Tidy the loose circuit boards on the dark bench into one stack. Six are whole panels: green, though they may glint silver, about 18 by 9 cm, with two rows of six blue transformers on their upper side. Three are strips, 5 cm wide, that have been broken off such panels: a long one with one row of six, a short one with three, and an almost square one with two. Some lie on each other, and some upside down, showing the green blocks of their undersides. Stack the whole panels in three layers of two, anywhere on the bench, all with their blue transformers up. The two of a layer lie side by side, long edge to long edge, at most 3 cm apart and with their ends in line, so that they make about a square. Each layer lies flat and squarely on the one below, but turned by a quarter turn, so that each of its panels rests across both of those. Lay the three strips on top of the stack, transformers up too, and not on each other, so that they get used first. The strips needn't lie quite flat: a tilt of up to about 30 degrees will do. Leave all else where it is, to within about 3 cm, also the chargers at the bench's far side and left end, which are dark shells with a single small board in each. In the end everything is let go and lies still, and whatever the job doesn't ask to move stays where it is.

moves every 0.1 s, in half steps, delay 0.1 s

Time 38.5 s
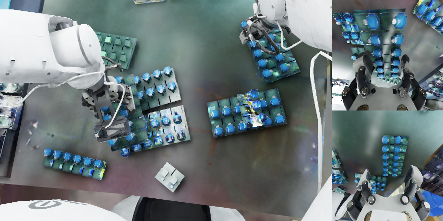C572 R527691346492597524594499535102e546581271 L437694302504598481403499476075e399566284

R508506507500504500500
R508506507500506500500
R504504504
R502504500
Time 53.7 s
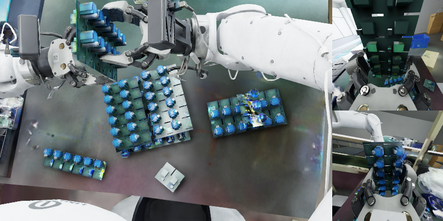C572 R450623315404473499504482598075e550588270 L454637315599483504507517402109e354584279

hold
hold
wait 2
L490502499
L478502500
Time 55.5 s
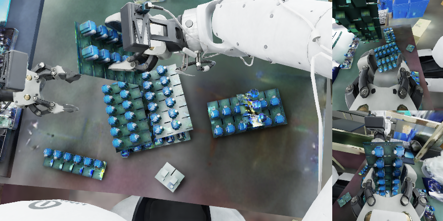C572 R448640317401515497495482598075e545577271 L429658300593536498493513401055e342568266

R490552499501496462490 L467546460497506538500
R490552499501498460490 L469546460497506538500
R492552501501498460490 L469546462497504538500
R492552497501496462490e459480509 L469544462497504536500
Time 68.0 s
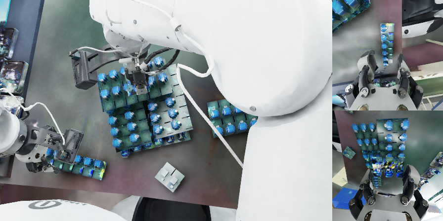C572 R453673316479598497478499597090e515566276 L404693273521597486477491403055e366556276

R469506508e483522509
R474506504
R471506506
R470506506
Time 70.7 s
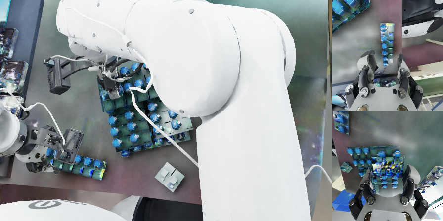C572 R436683318479598497478499598096e501578280 L404693273521597486477491403055e366556276

hold
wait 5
R500492500
R500484500
R504466498
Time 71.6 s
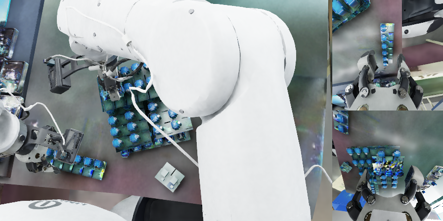C572 R436683318479598497478499598104e502578280 L404693273521597486477491403055e366556276

R508454497
R526458496e542474497
R545468491e558476496
R559490484500502504500
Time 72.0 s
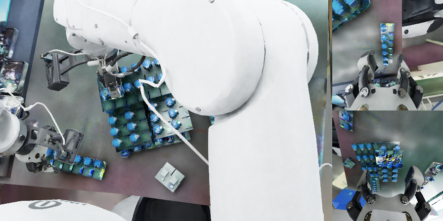C572 R440676317479598497478499598104e507573279 L404693273521597486477491403055e366556276

R566504481
R564512480498502502500
R561512482
R565514483500502504500
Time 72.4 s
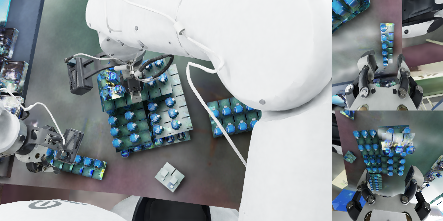C572 R452676314477597497478498598104e519571278 L404693273521597486477491403055e366556276

R570516481
R570518481498504502500
R568516481
R568516481498502504500
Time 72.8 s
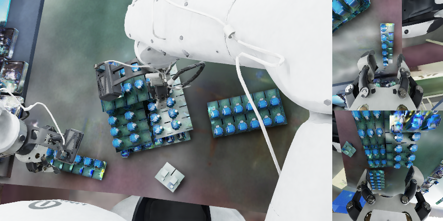C572 R465680310475597496480498598104e530570275 L404693273521597486477491403055e366556276

R568516481e568512477
R570516481
R566518479498504504500
R566518479
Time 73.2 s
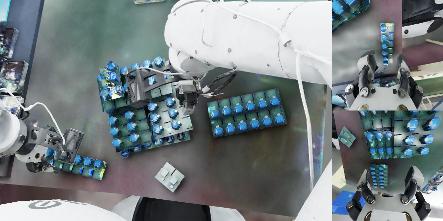C572 R479683307474596496480498598104e542572271 L404693273521597486477491403055e366556276

R570516479
R566516481500502504500
R566516481
R568516481
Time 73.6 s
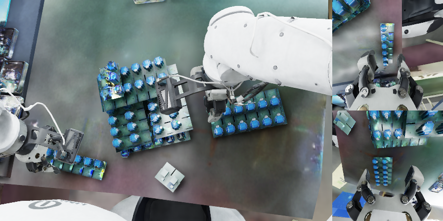C572 R493687304472596496481498598104e553574265 L404693273521597486477491403055e366556276

R559514482498502504500
R537508489
R531506492
R530506494
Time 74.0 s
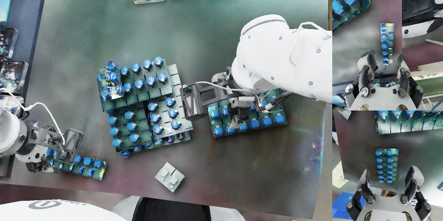C572 R503690301470595495482499598104e560576259 L404693273521597486477491403055e366556276

R531508492
R525504494500504502500
R518502495
R514502495
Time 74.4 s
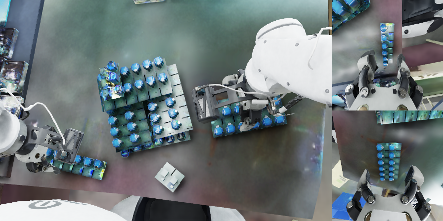C572 R509691299470595496483499598104e563577256 L404693273521597486477491403055e366556276

R512502495
R512502495
R510502497
R510502497
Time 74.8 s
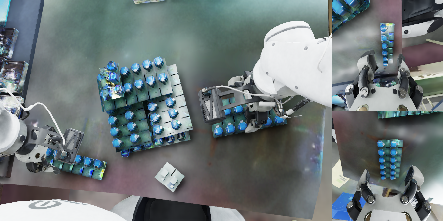C572 R511692299470595496483499599104e564578255 L404693273521597486477491403055e366556276

R508500499
R504500500e496490502
Re494490504
hold
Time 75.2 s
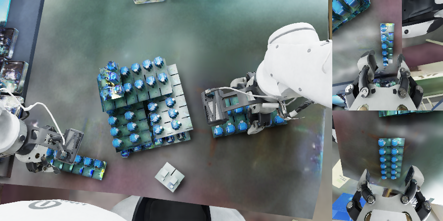C572 R512692298469595495483499599104e565578254 L404693273521597486477491403055e366556276

hold
hold
R502506502
R504514502
R504532498
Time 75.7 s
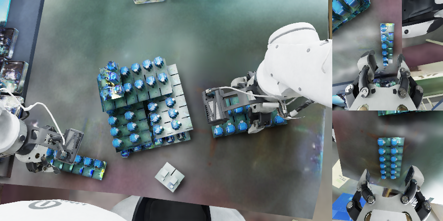C572 R513693298469595496483499599104e564578255 L404693273521597486477491403055e366556276

R506546498
R504556498
R504558498
R500550496
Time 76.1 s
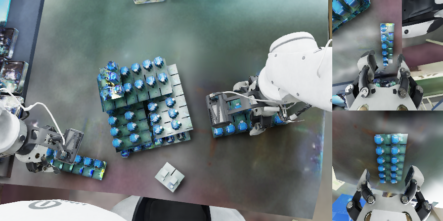C572 R514702299469595496483498599104e563582258 L404693273521597486477491403055e366556276

R498540496
R496524498
R498514498
R498508500500500500460
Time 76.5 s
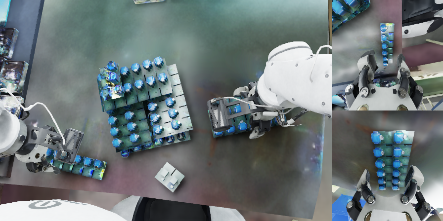C572 R514709298469595496483499599104e561586260 L404693273521597486477491403055e366556276

R498504500500500500460
R498502500500498500460e491494507
R498502500500498500460e491494507
R498502500500500500460
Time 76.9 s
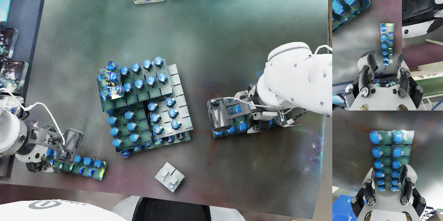C572 R514710299469595496483499599076e561587261 L404693273521597486477491403055e366556276

R498502498500500500460
R498494498
R498486498
R498464498
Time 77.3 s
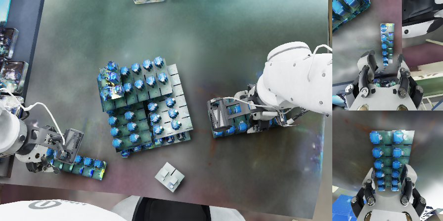C572 R514709299470595496483499599076e561585261 L404693273521597486477491403055e366556276

R500450498
R496430502
R496418500
R476424498
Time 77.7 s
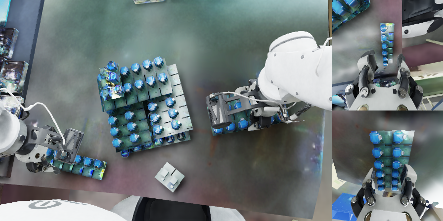C572 R514698298470595495483500599076e562579258 L404693273521597486477491403055e366556276

R460434497
R441456490
R428472491502496500490
R431482487
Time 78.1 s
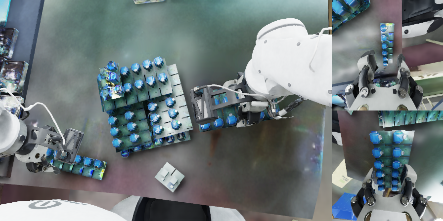C572 R506687297470595496484499599076e561572256 L404693273521597486477491403055e366556276

R431486487
R427488487500496500490
R423490482500494500490
R451494486
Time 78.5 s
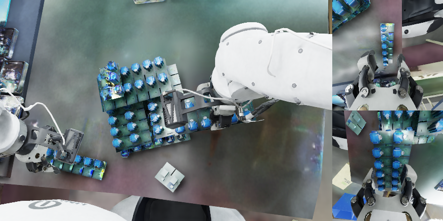C572 R492684296470595496483498599076e555570261 L404693273521597486477491403055e366556276

R451494486
R439494488
R423490482498494502490e462504529
R451494486e479508519
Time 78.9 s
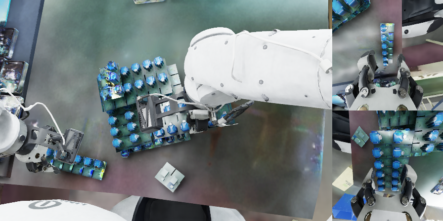C572 R480683293470595496482498598076e549569266 L404693273521597486477491403055e366556276

R451494490
R438494492
R427490489
R451494490
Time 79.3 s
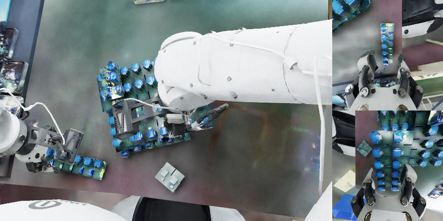C572 R469681291470595495481499598076e542569270 L404693273521597486477491403055e366556276

R460496493
R462496493500498500490
R462494493
R470496496
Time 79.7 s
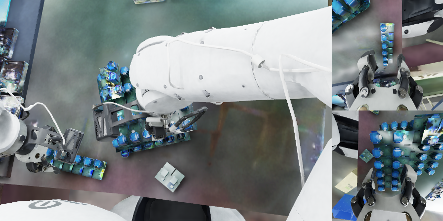C572 R461680290470595495480499598076e536569273 L404693273521597486477491403055e366556276

R476498496
R480498497
R482498497
R484498497
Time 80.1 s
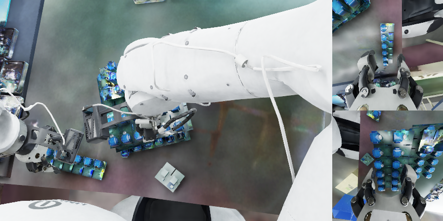C572 R457680289470595495480499598076e533569274 L404693273521597486477491403055e366556276

R486498497
R486498497
R486498499500498500490
R490498499
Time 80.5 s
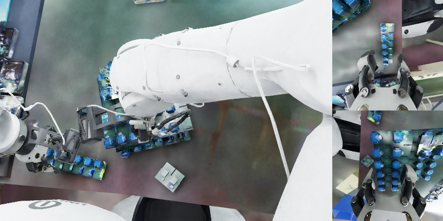C572 R454680289470595495479499598076e531569274 L404693273521597486477491403055e366556276

R496498498
R498500498
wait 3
R496506498 L500508500502498500500
R496514498500498500490 L500516502504498498500
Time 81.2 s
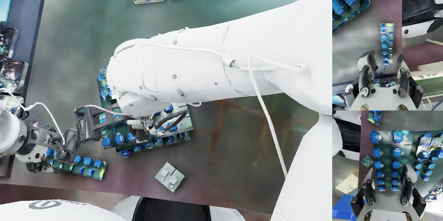C572 R453680289470595494479499598076e530570275 L404693273521597486477491403055e366556276

R498528500 L496532504508500497500
R498540502500498500490 L493546508512498497500
R500544500 L494552502508498497500
R502540500 L496554500504500498500
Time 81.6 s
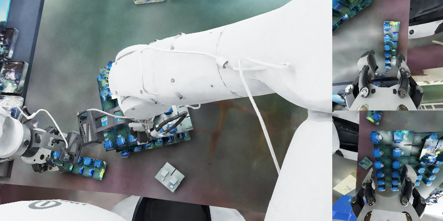C572 R452685289470595494477499597076e529573277 L404700275524597493478498402055e366562279

R502528500 L496548500
R502518500 L500540498
R500508500500500500516 L502524498
R502504500500500500516 L502514500
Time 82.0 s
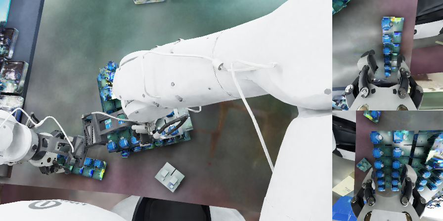C572 R452690289470595494477499597076e527576278 L403709275524597494478500402055e366570282

R502502502502500500514 L502506502502500498460
L502504500502500498460
R502492498 L500502498500500500460
R502484498 L500502498498500500476
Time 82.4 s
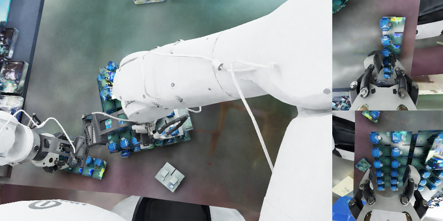C572 R452690289470595494477498597090e528576278 L403710275525597495478501402025e367571283

R506466502 L500502498498500500476
R510450505500504502500 L500502498500500500476
R525444514502512504500 L498494498
R541446521502518504500 L500486498
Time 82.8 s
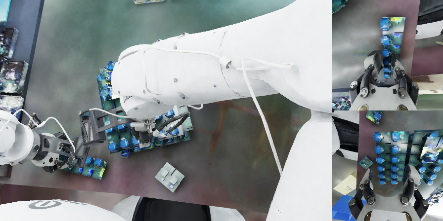C572 R454683289469595494479499598090e531572275 L403710275525597495478500402025e367571282

R556460528502524506500 L500468498
R564472529501526508500 L500454500
R553484522502522506500 L498458502
R553484522502522506500 L500450502
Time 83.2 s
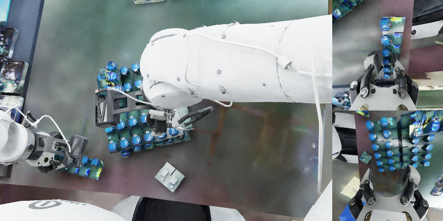C572 R464675294464593501495497600090e544568268 L403704275525597495478500403025e366565280

R560482524501526508500e567508457 L498436500
R554484524502524506500e561512458 L500440502
R555486522500524506500 L506442506
R560482524501526508500 L510438505500504500490
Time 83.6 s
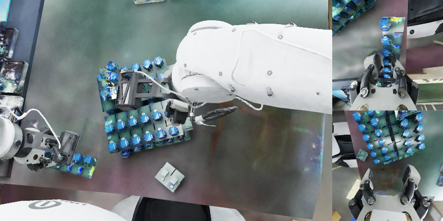C572 R475672299461592507511497599090e555569261 L403692274524597495478500402025e364555274

R556484524502524506500 L510444507
R555484522502522506500 L523454514502512500490
R560482524501526508500 L537460519500518500490
R555486522499524508500 L534468523502518498490
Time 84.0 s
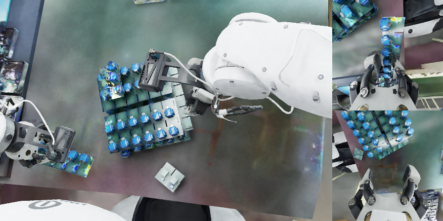C572 R486669304458589515528497596090e564570252 L406682276523597492472499404025e366546269

R547488519500520506500 L542474529502522498490
R549486522502520506500 L556476532500528500490
R541488519502518504500 L552482530502524500490
R529492512500512502500 L550484528502526500490
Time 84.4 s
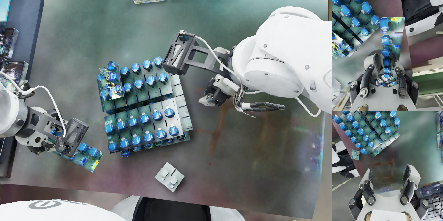C572 R496666308456587521541499591090e570572244 L415677281522597489457500410025e372544269

R521494510500508502500 L556482530500530500490
R517496509502506502500 L552482530502524498490
R510500505 L552484528502524498490
R504500502 L556482530500530500490
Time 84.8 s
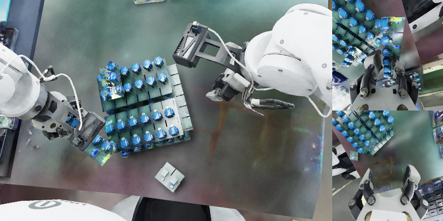C572 R499665309456587524546499589090e572573241 L425674286520597485441500419025e379544271

L550484528500524498490
L552482528500524498490
L556480530500530500490
L554482530502524500490
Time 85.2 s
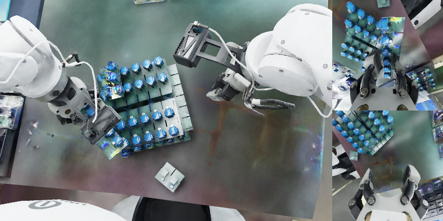C572 R499665309456587524546499589090e572574241 L435670291517597481426500433025e385546273

L554488528502524500490
L560490530500530500490
L552492526500524498490
L550500526500522498490e556518506
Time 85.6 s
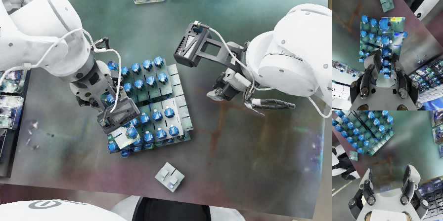C572 R500665310456587524546499589090e572574241 L446667297513597479415500448025e394549276

L550506526500526500490e568520503
L548508528502524500490
L536510523500518500490
L531510516500514500490
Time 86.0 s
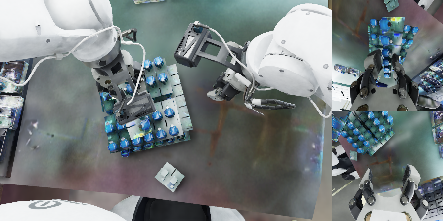C572 R500665310456587524546499589090e572574241 L455668302509597477407500463025e404553277

L527508514500510500490e536516499
L521506510500508500490e532512496
L513506511502508500490
L511504509500508500490
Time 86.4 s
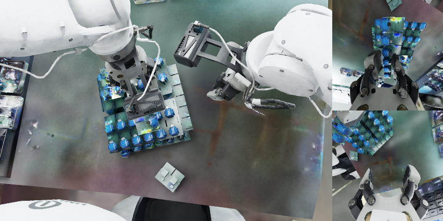C572 R500665310456587524546499589090e572574241 L460670304507597476404500471025e410557278

L512504507500506500490
L512504507500504500490
L510504505500504500490
L510504505500504500490
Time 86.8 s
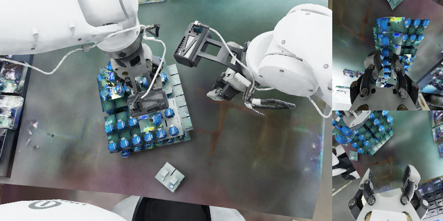C572 R500665310456587524546499589090e572574241 L462670306506597476403500474025e412559278

L508504505
L504502502
hold
hold
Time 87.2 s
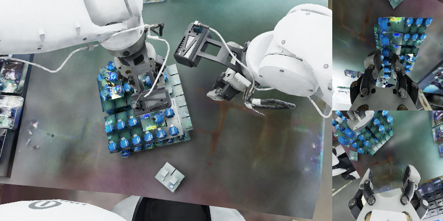C572 R500665310456587524546499589090e572574241 L463671306506597476403500476025e413561278

hold
L498508500
L498514500
L496530498
L496540498
L496542498
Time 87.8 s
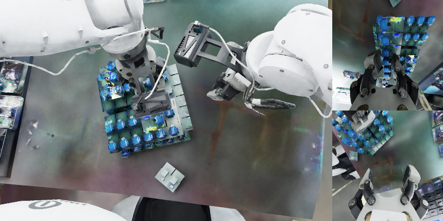C572 R500665310456587524546499589090e572574241 L462675306506597476403500476025e413563279

L500536500
L502526500
L502516500
L502506500500500500516e489510507
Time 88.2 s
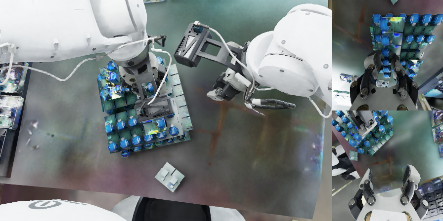C572 R500665310456587524546499589090e572574241 L462681306506597476403500476025e414567280

L500502500500500500516e490506505
L502500500500500498514
hold
hold
